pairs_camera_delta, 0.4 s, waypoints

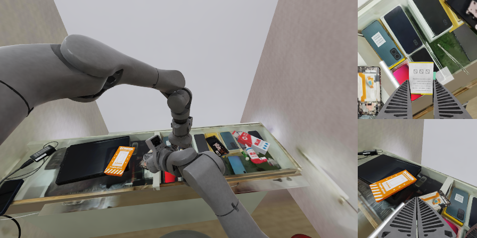R -150 174 674, -53 14 83, 73 -43 54, 0. L 11 192 729, 1 79 61, 90 25 -35, 56. Base. Camera 640, -1 -79 -61

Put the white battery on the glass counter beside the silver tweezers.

R: position x=+0 y=+0 z=+0 rotation rx=-0.1 ry=+0.0 rz=+0.0 | L: position x=+22 y=+19 z=+8 rotation rx=+0.0 ry=+0.0 rz=-0.2 grip=-4 | base forward=+0 left=+0 turn_left=+0.0
